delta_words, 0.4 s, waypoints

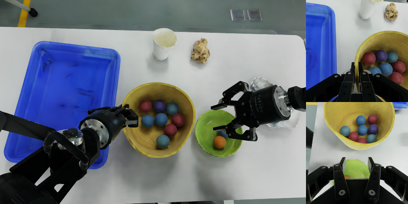R 208 537 132, -51 86 -1, -3 0 100, 51. L -32 571 162, 31 78 54, 95 -26 -17, 9. Camera 714, 8 95 30, 100 -8 0

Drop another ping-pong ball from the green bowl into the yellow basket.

R right 96 down 88 near 9 tipaway 7 ccw 14 tipright 17 open 1 L right 0 close 9
